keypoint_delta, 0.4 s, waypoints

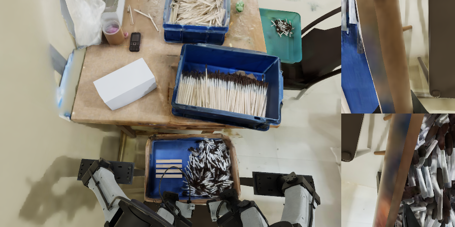R 204 882 -95, -19 96 18, -26 -23 94, 11. L -21 889 -106, 14 98 16, -14 18 -97, 14. Camera 729, -3 94 33, 100 3 0

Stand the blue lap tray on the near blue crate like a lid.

R480391467488491539497491519 L481389487515493537514493509
